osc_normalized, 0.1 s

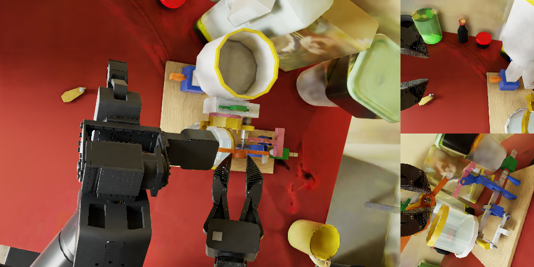R 430 5 198, 92 -1 -40, -17 89 -42, 24. L 493 244 162, 52 3 -86, -84 -19 -51, 35. Camera 366 336 868, 12 -35 -93, 28 -89 37

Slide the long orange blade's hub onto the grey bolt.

[0.008, 0.001, -0.001, 0.000, 0.000, 0.000, 1.00, 0.000, 0.000, 0.000, 0.000, 0.000, 0.000, 0.24]
